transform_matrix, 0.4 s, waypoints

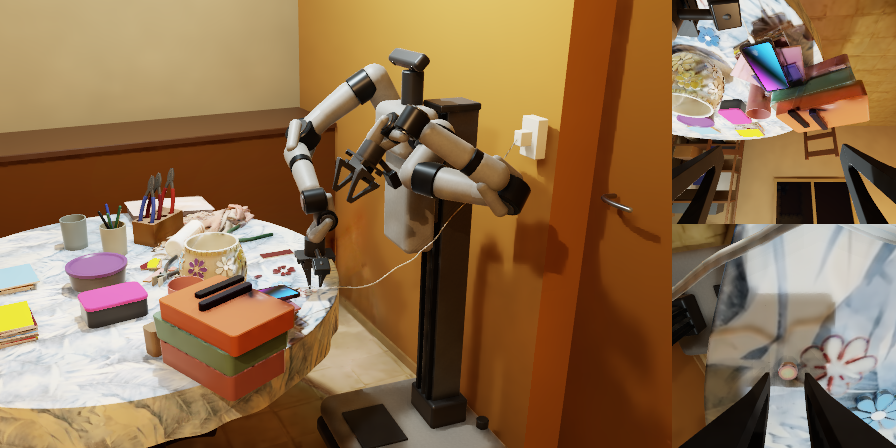R 298 88 22, 1 -1 -100, 99 -11 1, 25. L 277 262 333, 59 1 -81, -3 100 -1, 89. Camera 797 1715 816, -31 -89 -34, -95 33 0
right matrix: 0.110 0.994 0.011 0.298 0.994 -0.109 -0.008 0.088 -0.007 0.012 -1.000 0.022; gripper: 0.025
left matrix: -0.804 -0.032 0.593 0.277 -0.035 0.999 0.007 0.262 -0.593 -0.015 -0.805 0.333; gripper: 0.089

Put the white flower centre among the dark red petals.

right matrix: 0.110 0.994 0.015 0.300 0.994 -0.110 -0.004 0.089 -0.002 0.016 -1.000 0.013
